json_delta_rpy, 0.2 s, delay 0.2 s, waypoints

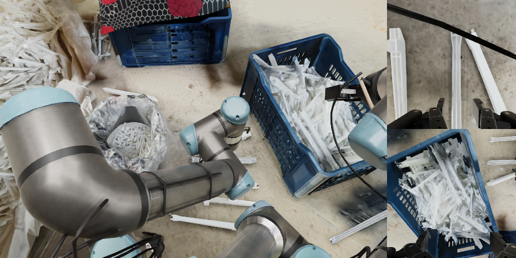R 371 -298 412, 47 -2 -88, -1 100 -2, 88. L 359 -38 44, 0 0 -100, 100 4 0, 44. Camera -31 46 963, 47 3 -88, 6 -100 0

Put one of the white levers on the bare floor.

{"left": {"position": {"x": -1.7, "y": 0.1, "z": -17.6}, "rotation": {"roll": 0.1, "pitch": -0.1, "yaw": 0.5}}}
